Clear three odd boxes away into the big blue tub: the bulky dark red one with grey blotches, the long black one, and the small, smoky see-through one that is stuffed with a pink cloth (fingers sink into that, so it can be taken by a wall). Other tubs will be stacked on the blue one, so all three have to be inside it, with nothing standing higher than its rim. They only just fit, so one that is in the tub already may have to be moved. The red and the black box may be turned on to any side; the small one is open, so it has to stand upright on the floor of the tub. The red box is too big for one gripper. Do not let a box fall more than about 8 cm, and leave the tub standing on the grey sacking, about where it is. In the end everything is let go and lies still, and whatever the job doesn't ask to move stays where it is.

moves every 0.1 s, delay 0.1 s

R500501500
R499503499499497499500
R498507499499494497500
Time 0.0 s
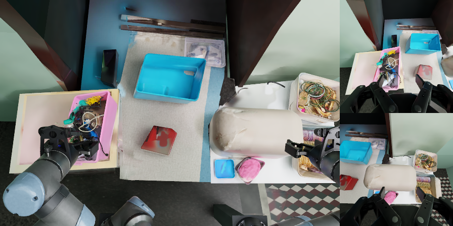C576 R610703274502590544600499499088 L430696277501587550600502496088

R496512498498490496500
R494517496497485494500
R492521495496481492500
R491526493495476490500
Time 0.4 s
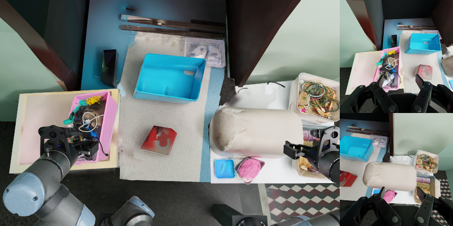C576 R610706274501590543600496506088 L430696277501587550600502496088

R489530492494472489500
R488535490493468488500
R488539489492465487500
R487542487492462487500
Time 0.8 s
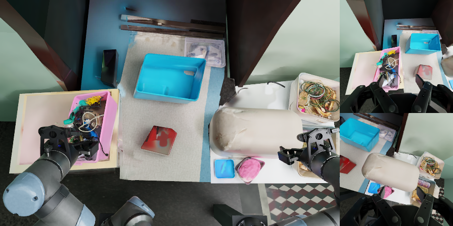C576 R607713272501592539595488528088 L430696277501587550600502496088

R487544485491459486500
R487546484491456486500
R487548482491454486500
R487550480491452486500
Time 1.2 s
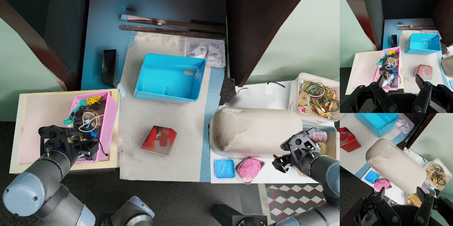C576 R604723269500595532579481558088 L430696277501587550600502496088

R487551478490450487500
R488551477490449488500
R488551476490449488500
R489550475490449489500
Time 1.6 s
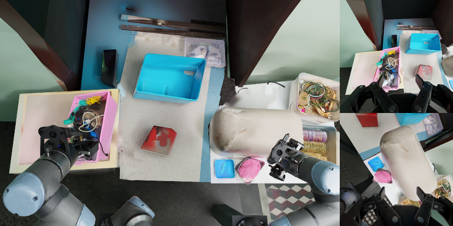C576 R602735264499597524547479586088 L430696277501587550600502496088

R490549474490449490500
R492548473490449491500
R493547473490450492500
R494545473490451493500
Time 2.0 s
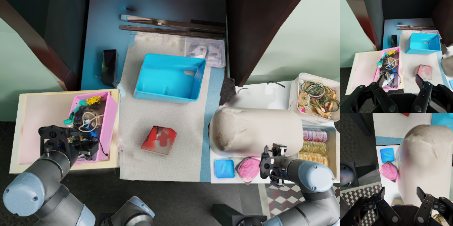C576 R599746259500599516511484598088 L430696277501587550600502496088

R495543473491453494500
R496541474491455495500
R497538475491458496500
R498535476492461497500
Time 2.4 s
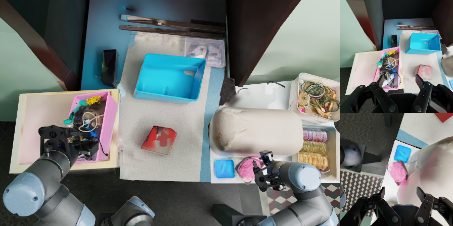C576 R598757252501600507466494594088 L430696277501587550600502496088

R498531478492465498500
R499528480493468498500
R499524482494472499500
R499520485495476499500
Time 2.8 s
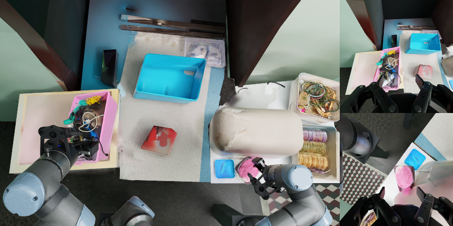C576 R598765246502600501440501580088 L430696277501587550600502496088

R500516488496481500500
R500511491497487500500
R500507494498492500500
R499504497499495500500
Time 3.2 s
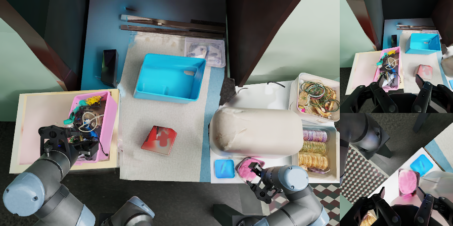C576 R598769243503600498427504568088 L430696277501587550600502496088

R499502498
hold
hold
hold
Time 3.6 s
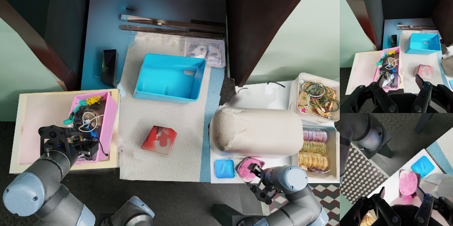C576 R598770243503600497425504566088 L430696277501587550600502496088

L499500502
L494500509499500499500
L488500519498500499500
L480501532496500498500
L473504547494500498500
L467509563493500498500
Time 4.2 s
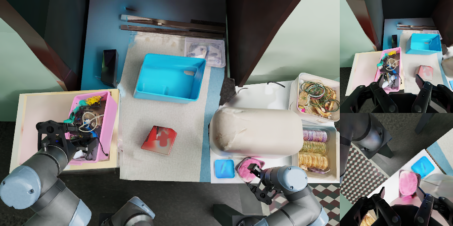C576 R598770243503600497425504566088 L427697281502588548600500496088

L463518579491499497500
L462529595490499497500
L463542608489499498500
L468557620488499498500
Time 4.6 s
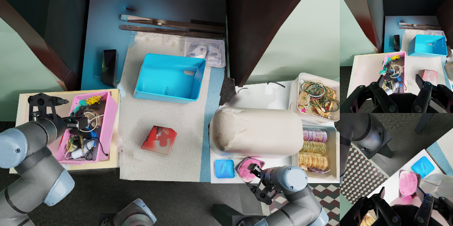C576 R598770243503600497425504566088 L420699295503590543600498496088

L477549595491500499500
L483562600491500499500
L491576604491500500500
L495563583493500500500
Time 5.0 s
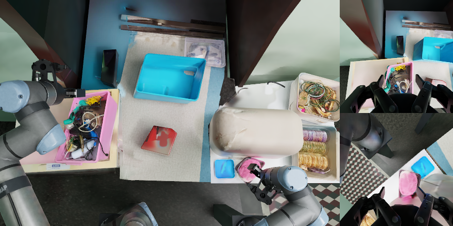C576 R598770243503600497425504566088 L412713324505594534600496497088

L501578590492500501500
L508592594491500501500
L508576575493500501500
L514590578492499502500
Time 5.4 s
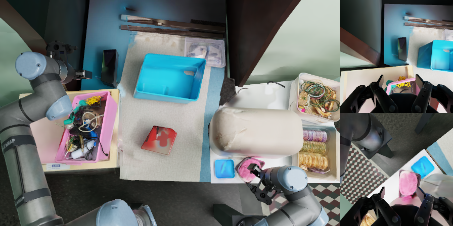C576 R598770243503600497425504566088 L412731345504596527600496497088

L520599577493499502500
L518580559494499502500
L522587559494500502500
L525588554494500502500
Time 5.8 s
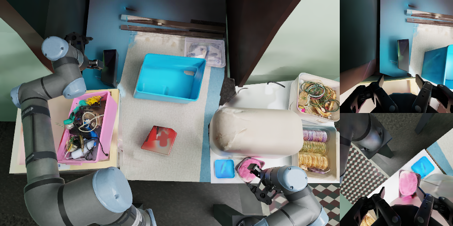C576 R598770243503600497425504566088 L415752363503598521600498498088

L527588550495500502500
L526581543495500502500
L521564532497500502500
L514543520
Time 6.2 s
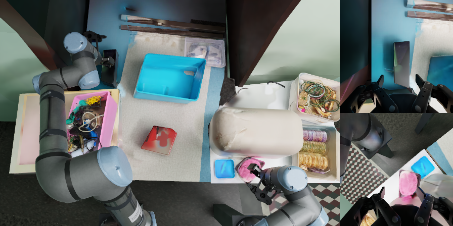C576 R598770243503600497425504566088 L421772375501599517600499498088

L508525512
L504513506
L502506503
L501503502
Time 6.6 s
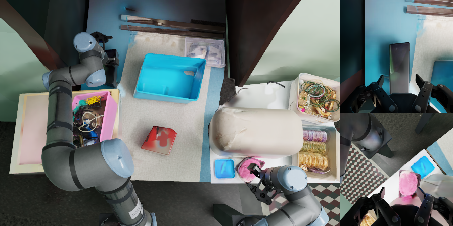C576 R598770243503600497425504566088 L424780378500599516600500498088

L501502501
hold
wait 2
R501506501500500500460 L500504501
R501512502500500500460 L500507500
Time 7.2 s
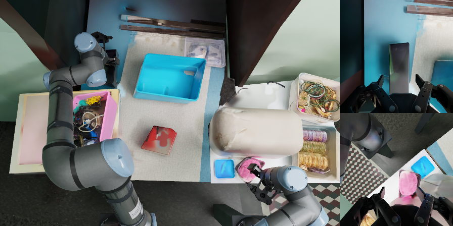C576 R598770243503600497425504566088 L424781379500599516600500498088

R501518502500500500460 L501509500
R502522502 L501511499
R502524502500500500460 L501512499
R502525502500500500472 L501512499
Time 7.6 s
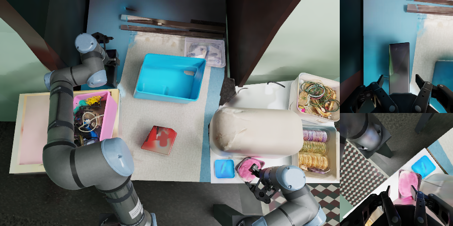C576 R598773243503600497425504566060 L424782379500599516600500498088

R502525501500500500485 L501513499
R502525501500500500485 L501513499
R502521501500500500492 L501511499
R502521501 L501511499
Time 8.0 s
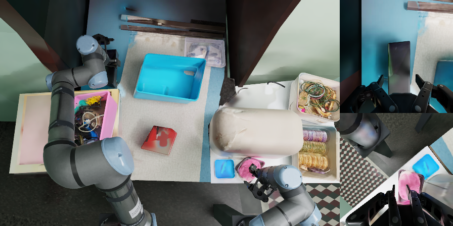C576 R598779244503600497425504566033 L424785379500599516600500498088

R502521500 L501511500
R502523500 L500511500
R502524500 L500512501
R502525500 L500512501
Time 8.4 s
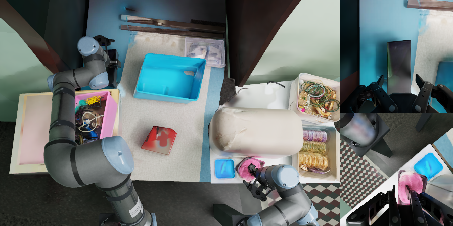C576 R598784244503600498425504566032 L425788379500599516600500498088

R502525500 L500513501
R502525500 L500513501
R502522500 L500513501
R501519499 L500513501
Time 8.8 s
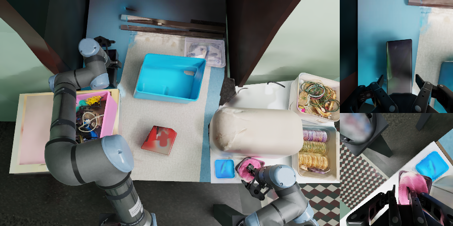C576 R599790244502600498425504566032 L425790379500599516600500498088

R501515499500500500468 L500511501499500500460
R501511499500500500468 L500509501499500500460
R501507499500500500468 L501506501500500500460
R501505499 L500503501
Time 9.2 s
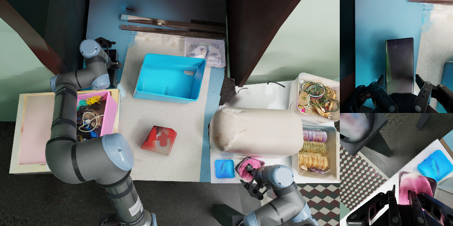C576 R599794244502600498425503566026 L425793379500599515600500498083

R500503499500500500480 L500502501500500500460
L500501500500500500460
R501500498 L500501500500500500460
R501500498 L500501500500500500460
